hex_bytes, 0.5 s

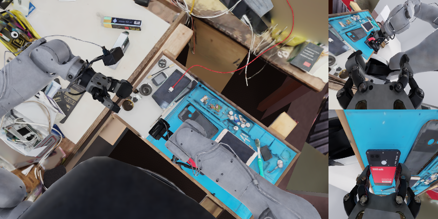R 74 1004 104, 4 100 3, 64 -5 77, 72. L -119 806 221, 84 23 -49, -19 -71 -67, 95. Camera 1028, 0 97 24, 100 0 0

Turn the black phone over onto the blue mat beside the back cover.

8007F38B7801800800BDA80080080080080080032F
